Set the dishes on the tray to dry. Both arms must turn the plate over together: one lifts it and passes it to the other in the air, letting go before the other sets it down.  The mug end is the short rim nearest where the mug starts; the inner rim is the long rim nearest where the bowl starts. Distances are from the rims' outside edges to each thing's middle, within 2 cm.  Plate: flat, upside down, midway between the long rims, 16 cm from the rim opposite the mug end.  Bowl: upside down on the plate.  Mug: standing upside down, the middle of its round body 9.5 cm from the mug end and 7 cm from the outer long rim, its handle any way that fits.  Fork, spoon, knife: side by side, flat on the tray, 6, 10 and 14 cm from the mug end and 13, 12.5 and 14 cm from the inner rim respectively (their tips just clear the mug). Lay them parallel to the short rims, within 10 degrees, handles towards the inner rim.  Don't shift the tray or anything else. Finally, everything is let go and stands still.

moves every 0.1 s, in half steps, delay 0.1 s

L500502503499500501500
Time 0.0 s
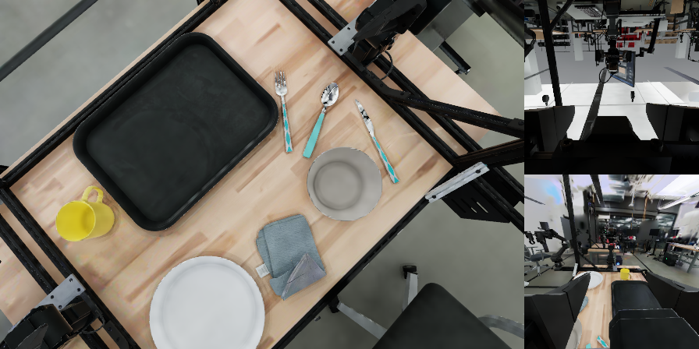C583 R518582308428504431431495572080 L434579227574500567433498574080

L503510511495496506500
L505520524488492513500
L508532538481490520500
L506542549475488523500
L503552555470484529500
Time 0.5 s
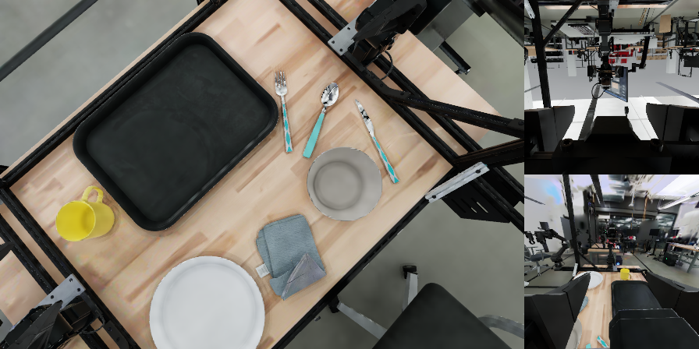C583 R518582308428504431431495572080 L434583233569514571429498570080

L498562561464482532500
L491572565459480535500
L482580568453478535500
L474588563449476537500
L464590559446476534500
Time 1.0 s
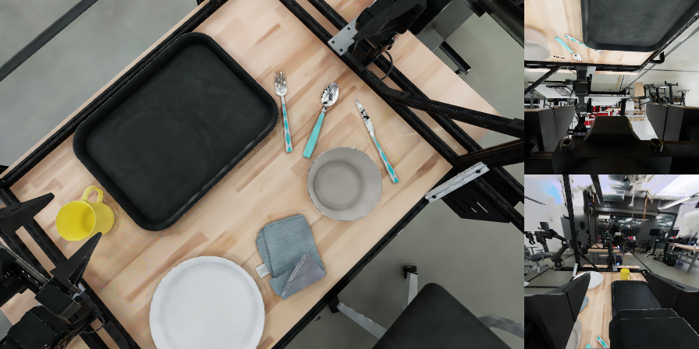C583 R518582308428504431431495572080 L433601249546557567418498558080

L455592554443476534500
L448592547440476532500
L443590537440476529500
L439588527440476526500
L438582516441478522500
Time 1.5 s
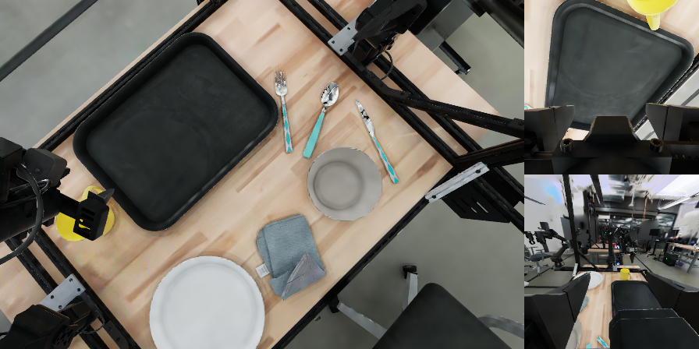C583 R518582308428504431431495572080 L422623260516591538409498542080

L439576509441478519500
L441566505445480515500
L446558499449482513500
L453550494455484510500
L462542491461486507500
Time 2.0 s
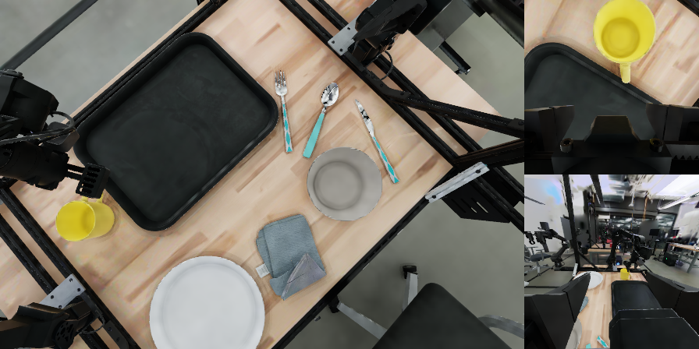C583 R518582308428504431431495572080 L406642262497599487403500523080

L469532493469488504500
L477522495477492504500
L487512496487496502500
L496506499
hold
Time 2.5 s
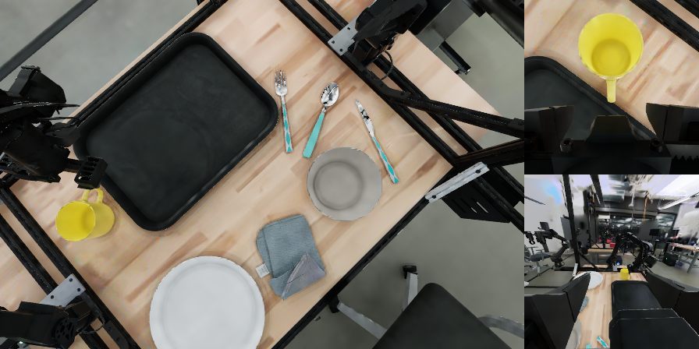C583 R518582308428504431431495572080 L400648261495594467401500516080

hold
hold
hold
L500512497500500500464
L500522494500500500464
L500528492497500500476
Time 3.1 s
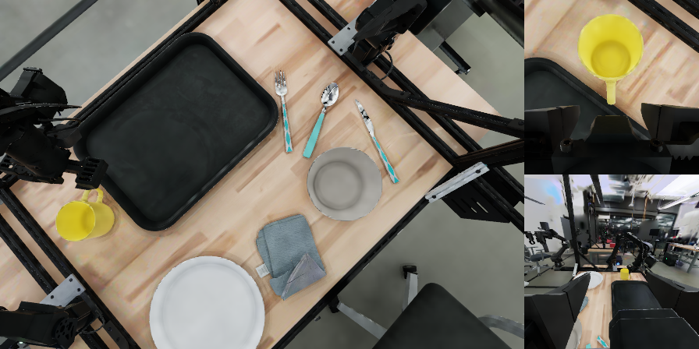C583 R518582308428504431431495572080 L399650260495594466401500516059

L498528493500500500494
L500522492
L498520493
L498518496
L498518496500500500494
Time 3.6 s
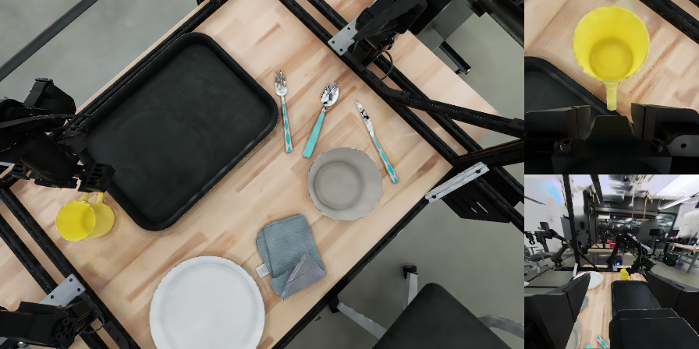C583 R518582308428504431431495572080 L399656259495594467401500516044

L500518497500500500494
L500512497497500500460
L500506497497500500461
L500500500500500500474
L500500500500500500489
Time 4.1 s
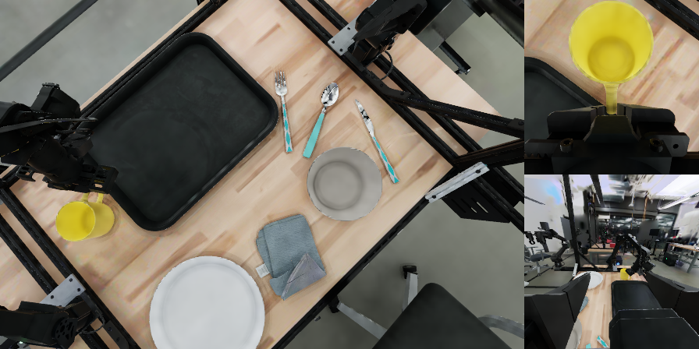C583 R518582308428504431431495572080 L399659259495594466401500516012

L500500500500500500489
L500500500500500500489
L506494500500516500490
L510486501501530501490
L514488500501538501490
L514494500500536500490
L513500498500538500490
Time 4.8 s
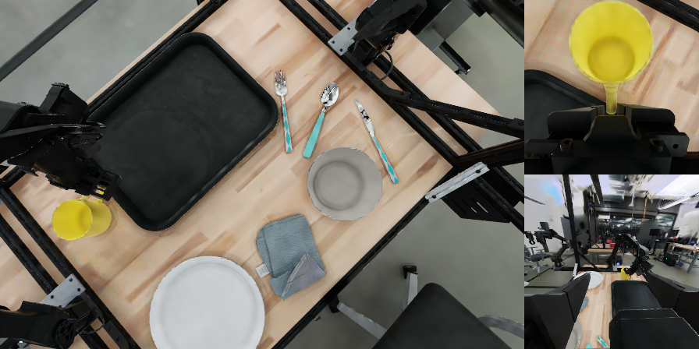C583 R518582308428504431431495572080 L401657259489594468406500535012

L511502497500538500490
L510500495500538500490
L510498495500536500490
L508500494499536501490
L510500493499538501490
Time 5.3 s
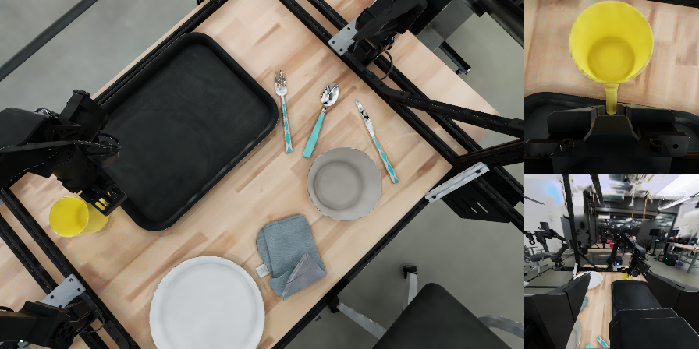C583 R518582308428504431431495572080 L404657258479594473422501563012

L508500491500538500490
L507500490500538500490
L504500490501536501490
L505500489501536501490
L504500490500538500490
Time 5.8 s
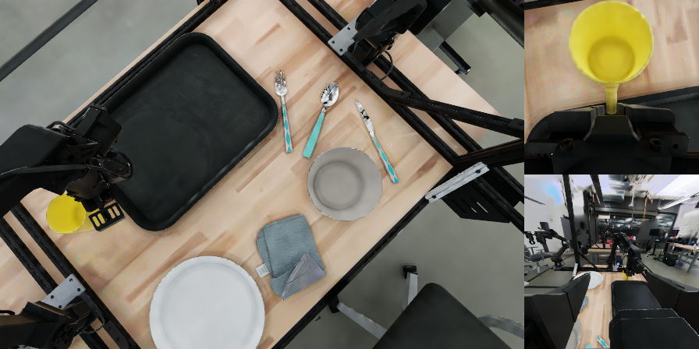C583 R518582308428504431431495572080 L406657255471594481447501585012

L502500489500538500490
L501500487500538500490
L501502487500536500490
L500502486499536501490
L498500487500538503490
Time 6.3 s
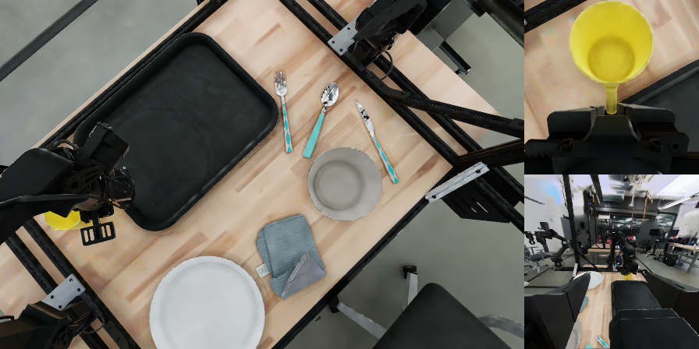C583 R518582308428504431431495572080 L407657252468594490473501596012

L497500486501538501490
L497500486500538500490
L494508486500536500490
L493512488500534500490
L494512492500522500490
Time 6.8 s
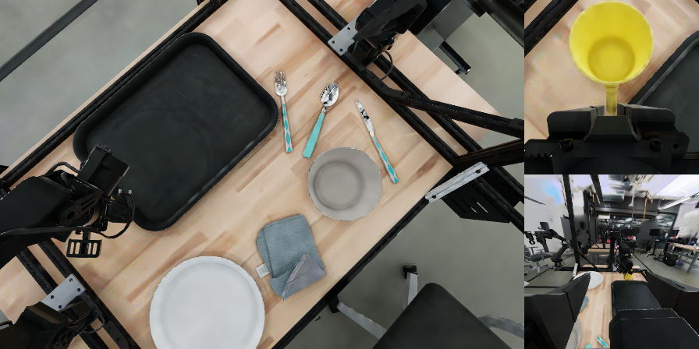C583 R518582308428504431431495572080 L406658249466594501509502600012

L499504499501510501514
L499500499500502500511
L500500500500500500509
hold
hold
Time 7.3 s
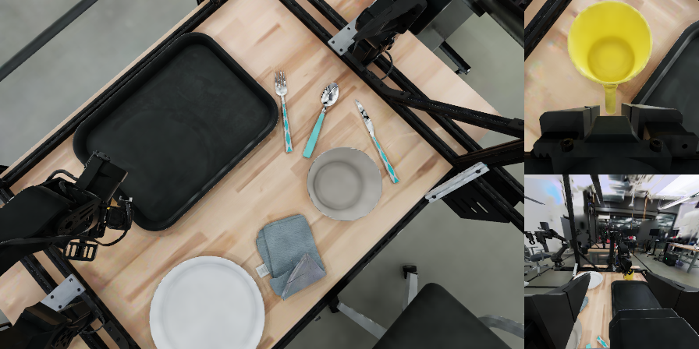C583 R518582308428504431431495572080 L405659248466594504516501599022

hold
L499500499502500516500
L497498500504500531500
L497498500507500539500
L496498502507498539500
L494498500507498539500
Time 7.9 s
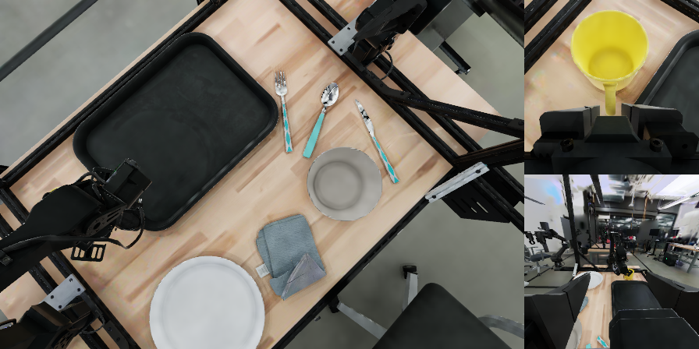C583 R518582308428504431431495572080 L405659248448585508516501599022

L497498500506500541500
L497498500506500541500
L497496500507500539500
L497496500505500538500
L497496500505500538500
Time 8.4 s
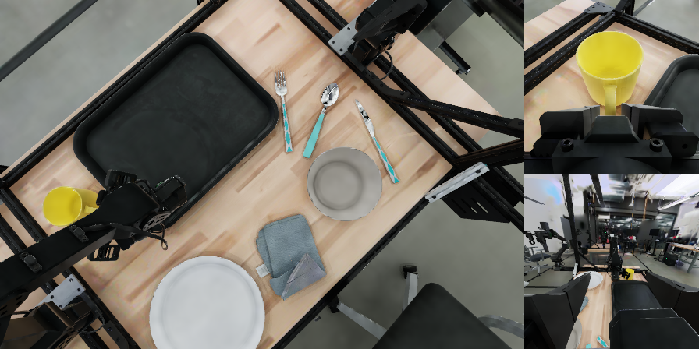C583 R518582308428504431431495572080 L404658248422562512516501599022

L499498501504500523478
L500500500503500508478
L500500500499500501489
L500502500499500501489
L500502500500500500489
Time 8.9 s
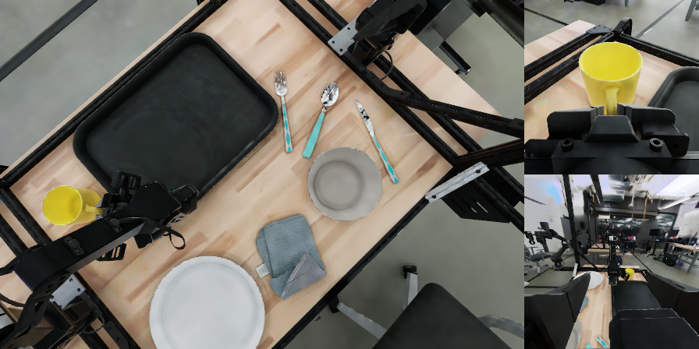C583 R518582308428504431431495572080 L404658248414550513516501599012

L499488499
L499476499503500497490
L500470500
L500470500503500497490
L500470500503500497490
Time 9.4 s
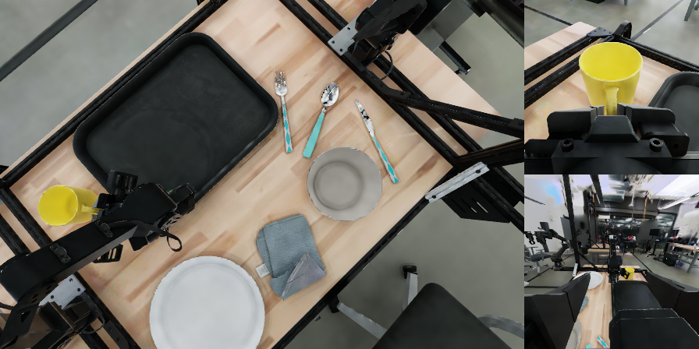C583 R518582308428504431431495572080 L404654248415551514516499599012

L500472500504500496490
L500484500
L500494500
hold
hold
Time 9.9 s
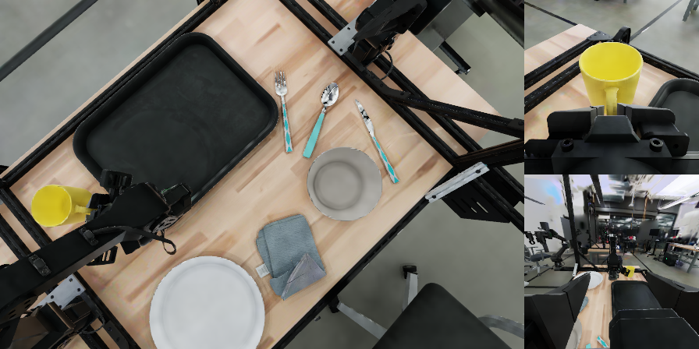C583 R518582308428504431431495572080 L404649248416553515516497599012

L500492508504498493490
L499484513508496483490
L499478516511494480490
L499478516511494477490
L501478517511494477490
L498478517512494478490
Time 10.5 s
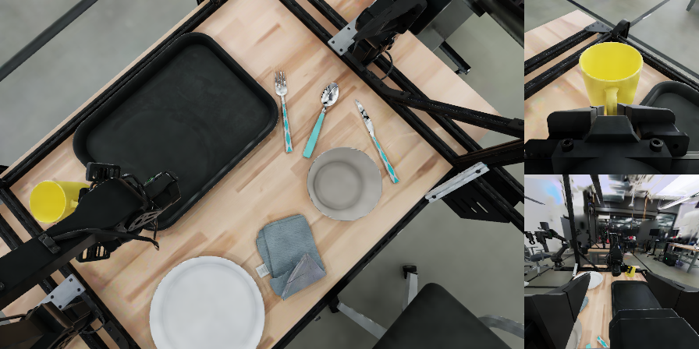C583 R518582308428504431431495572080 L404646251423562516511489599012

L498478517512494478490
L499478516511494477490
L501478517511494477490
L501478517512494478490
L499478518513494477490
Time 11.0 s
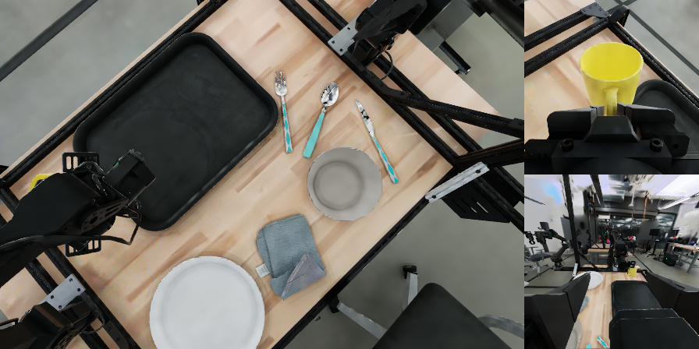C583 R518582308428504431431495572080 L403640255437576518501478597012

L499480518512494476490
L499480521512494476490
L498478520513494474490
L499478518513494474490
L501480520515494473490
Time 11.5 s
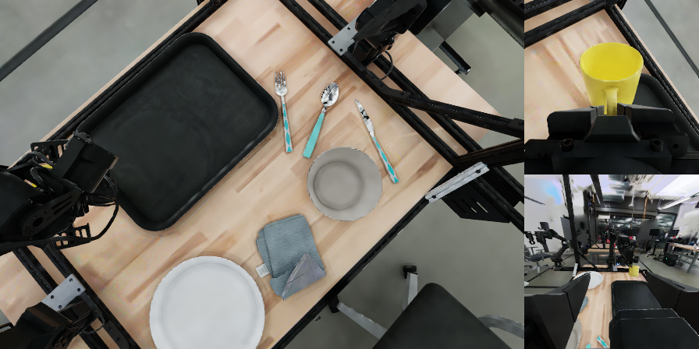C583 R518582308428504431431495572080 L403635260453585523490469594012

L499482521515494473490
L498482523513492471490
L499484524515492470490
L499484524516492468490
L499486524517492467490
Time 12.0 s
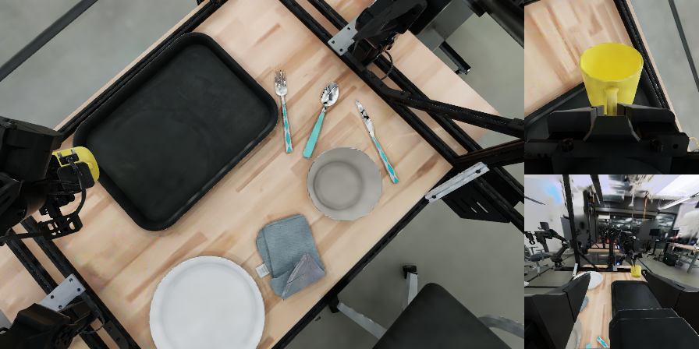C583 R518582308428504431431495572080 L403631265474591532475462589012

L498488526517492467490
L499492527517492467490
L499496527516492468490
L498498526516492466490
L499498524517494467490
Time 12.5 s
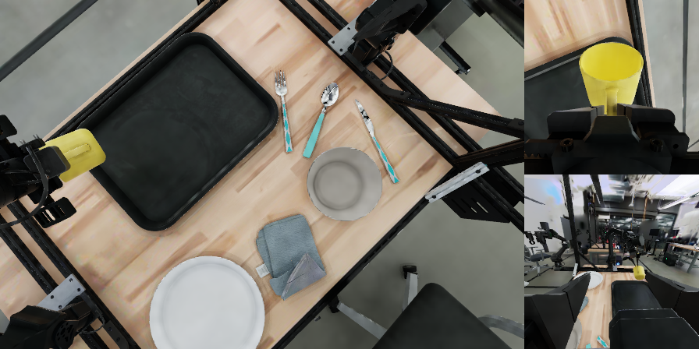C583 R518582308428504431431495572080 L402629271495590542459459582012

L499500524517492467490
L501504525517492467490
L498508526516492466490
L498510526514492467490
L499512524515492470490
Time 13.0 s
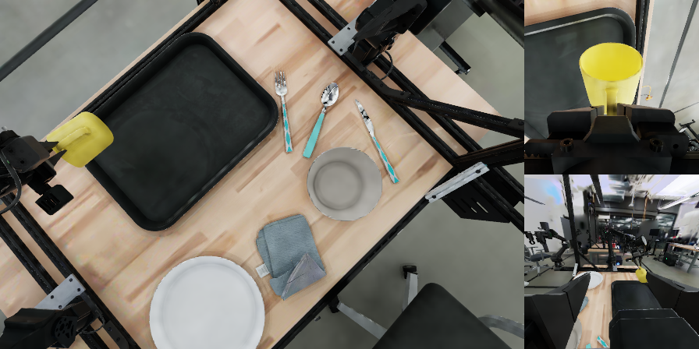C583 R518582308428504431431495572080 L402630277516582555441463572012

L499512524515492470490
L499514521515494470490
L498516520516494471490
L498518520513494474490
L498518520512494473490
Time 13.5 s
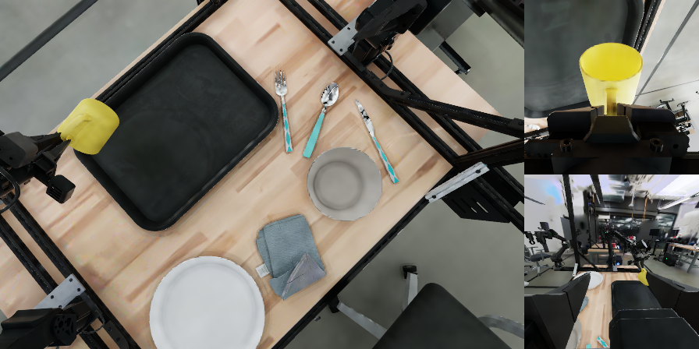C583 R518582308428504431431495572080 L401634284533566568427473562012

L498518520512494473490
L499516518512494476490
L500510511508496486490
L499510510507498487490
L498512511507496484490
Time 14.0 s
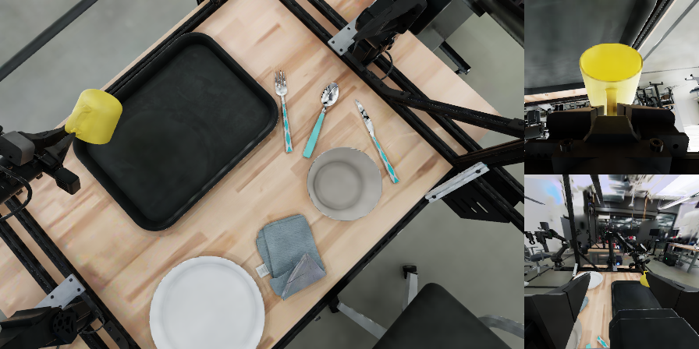C583 R518582308428504431431495572080 L401638288540553575419482556012

L499512510507496484490
L499510510507496487490
L499510510507498487490
L499510510507498487490
L499508507505498489490
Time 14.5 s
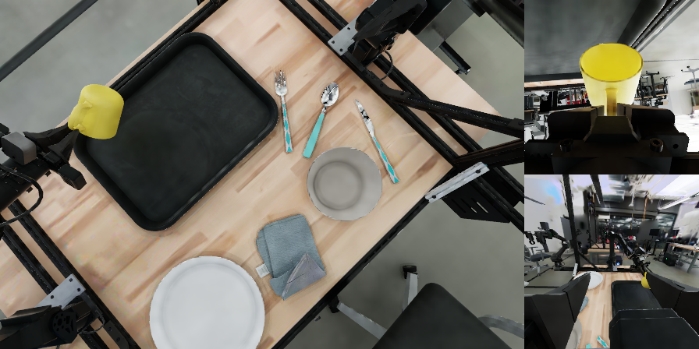C583 R518582308428504431431495572080 L401641290544543579416489553012

L499508507504498490490
L500508506504498493490
L500508506504498493490
L500506506504498493490
L499506507503498491490
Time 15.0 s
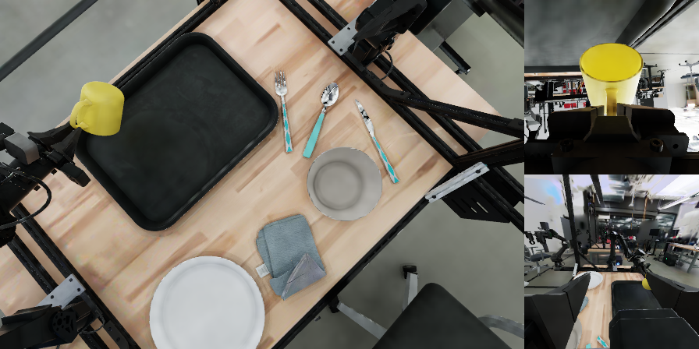C583 R518582308428504431431495572080 L401643292545536581414493551012

L500504506504498493490
L499506504504498493490
L499506504504498493490
L500508506503498491490
L500506506503498491490
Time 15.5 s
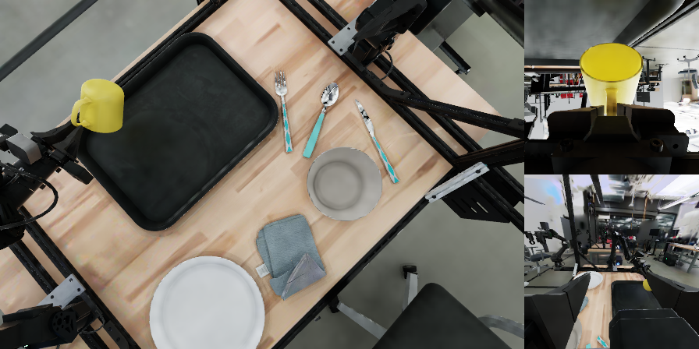C583 R518582308428504431431495572080 L400644293546531583413497549012

L499508504504498493490
L499506504504498493490
L499502504
hold
hold
